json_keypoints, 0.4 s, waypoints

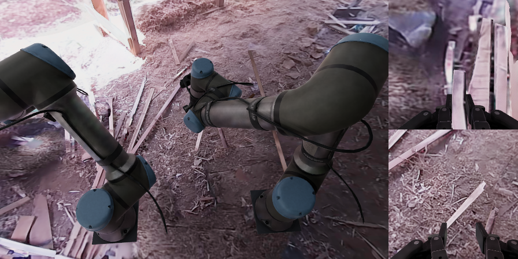R 439 -32 243, 11 6 -99, 47 -88 0, 45. L 498 634 132, -15 -4 -99, 22 -98 0, 23. Camera -156 0 1114, 50 -1 -87, -6 -100 -2
{"right": {"points": [426.0, -39.2, 362.2, 424.1, -3.3, 243.2, 454.9, -60.8, 243.2]}, "left": {"points": [515.5, 638.8, 250.9, 502.5, 613.4, 132.3, 493.0, 655.5, 132.2]}}

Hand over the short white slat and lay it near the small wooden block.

{"right": {"points": [412.3, -27.2, 360.2, 406.7, 8.2, 241.1, 443.3, -45.6, 241.2]}, "left": {"points": [576.0, 509.9, 261.8, 562.6, 494.8, 143.1, 556.8, 513.9, 143.0]}}
